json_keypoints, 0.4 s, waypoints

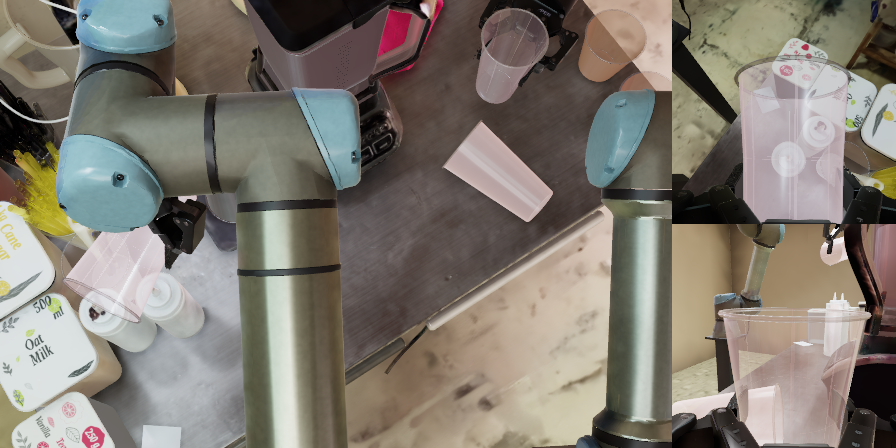R 641 -397 131, -38 92 -12, 92 39 0, 70. L 607 166 368, -20 32 -93, 84 54 0, 74. Camera 303 107 1218, 23 -15 -96, -54 -84 0
{"right": {"points": [686.9, -506.7, 145.1, 599.5, -414.1, 131.0, 682.2, -379.4, 130.9]}, "left": {"points": [630.5, 127.3, 479.0, 646.3, 190.7, 368.0, 567.1, 140.4, 367.7]}}

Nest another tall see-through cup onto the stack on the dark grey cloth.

{"right": {"points": [587.9, -421.6, 264.7, 514.1, -317.8, 251.6, 597.2, -301.1, 222.4]}, "left": {"points": [630.5, 127.3, 479.1, 646.2, 190.7, 368.1, 567.2, 140.5, 367.7]}}
